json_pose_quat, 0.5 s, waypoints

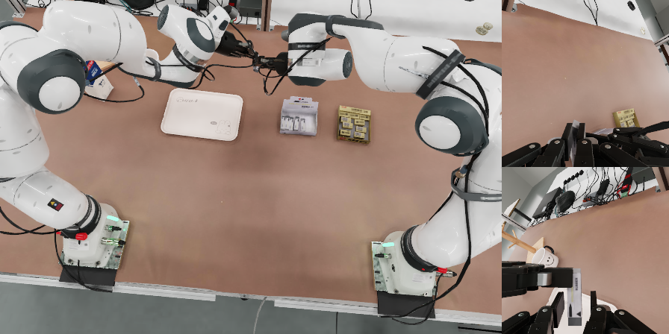R 565 15 234, 46 67 -58, 34 -74 -58, 34. L 589 38 250, 31 -70 -64, -29 -71 64, 10. Camera -210 -8 1085, 41 2 -91, 9 -100 2
{"right": {"position": [0.565, 0.015, 0.234], "rotation": [0.353, -0.886, -0.075, -0.292], "gripper": 0.034}, "left": {"position": [0.589, 0.038, 0.250], "rotation": [0.371, 0.903, -0.077, 0.202], "gripper": 0.010}}

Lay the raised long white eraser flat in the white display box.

{"right": {"position": [0.566, 0.014, 0.233], "rotation": [0.352, -0.886, -0.075, -0.292], "gripper": 0.000}, "left": {"position": [0.589, 0.038, 0.249], "gripper": 0.000}}
